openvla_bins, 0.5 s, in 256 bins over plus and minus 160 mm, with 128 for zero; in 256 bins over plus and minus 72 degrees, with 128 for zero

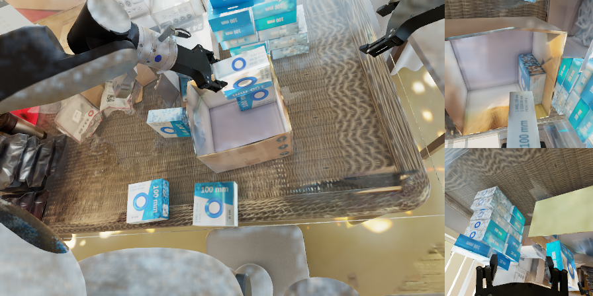R 284 -217 445, -21 -11 97, -41 91 1, 69. L -10 -166 541, 65 1 76, -22 -96 20, 45. Camera 718, -28 -35 -89

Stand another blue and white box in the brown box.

128 128 128 128 128 128 255 134 134 147 128 128 128 0
